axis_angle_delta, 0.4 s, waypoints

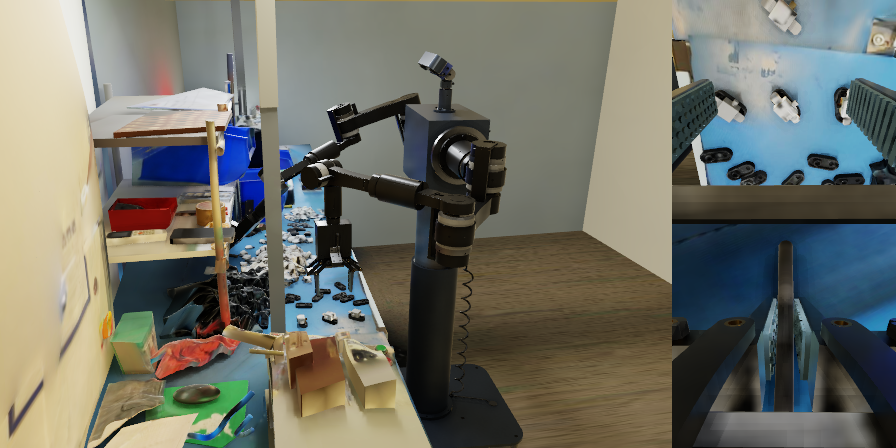R 722 -259 22, 62 -28 -73, -41 -91 0, 11. L 373 310 119, -1 0 -100, 100 9 -1, 83. Camera 521 1776 857, -10 -93 -34, -99 10 0

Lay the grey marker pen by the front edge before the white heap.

right position: 0.1 0.0 0.5; rotation: 0.33 -0.31 -0.89 0.1; gripper: 0.1
left position: 0.0 0.0 0.0; gripper: 8.4
